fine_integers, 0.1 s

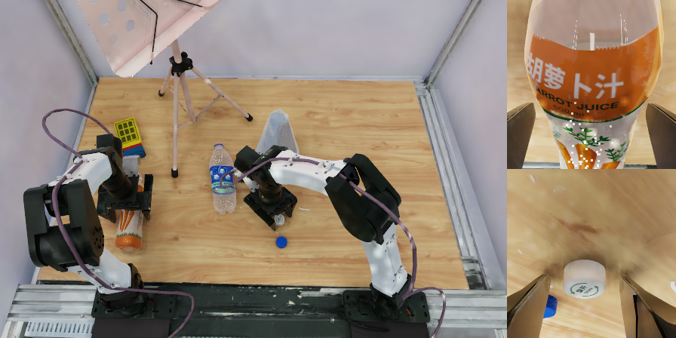R 228 -52 14, -1 -2 -100, 71 -70 0, 51. L 228 352 32, 6 0 -100, 7 -100 1, 86. Camera -164 5 960, 50 1 -86, 1 -100 -1
22758,-5154,1427,28897,12080,-262,5108,22802,35199,3193,31341,1046,945,8600

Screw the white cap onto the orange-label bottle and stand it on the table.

22758,-5154,1427,28897,12080,-262,4634,22796,35198,3190,31341,1046,942,8166
